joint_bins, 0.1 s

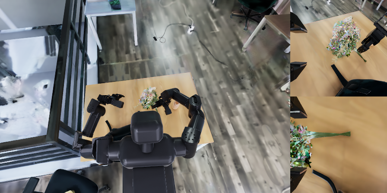R joints -63 -30 90 -65 79 -52 6, 472 -116 91, 8 37 -92, -39 86 31, 95. L joints -11 43 -15 -111 -26 -4 -74, 465 181 286, 33 -51 -79, -76 35 -55, 59. Camera -156 6 1469, 48 -2 -88, -6 -100 -1

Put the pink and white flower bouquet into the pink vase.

127 129 129 130 129 127 128 225 128 128 128 128 128 128 128 143
